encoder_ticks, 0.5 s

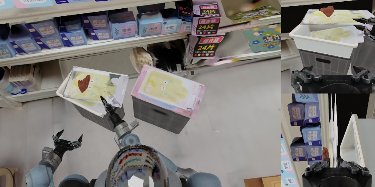R joints -54 83 -25 98 97 22 6, 470 198 590, 84 55 -3, -4 1 -100, 18. L joints 108 -79 -73 -135 -16 34 42, 293 339 562, 78 -21 -60, -24 -97 2, 104. Camera 26 -8 1676, 40 0 -92, -1 -100 0
1432,2987,1762,3167,3155,2302,2114,18,3280,1144,1214,516,1870,2439,2531,104

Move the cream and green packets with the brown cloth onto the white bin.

1501,3055,1707,3112,3207,2345,2177,0,3280,1144,1214,516,1870,2439,2531,104
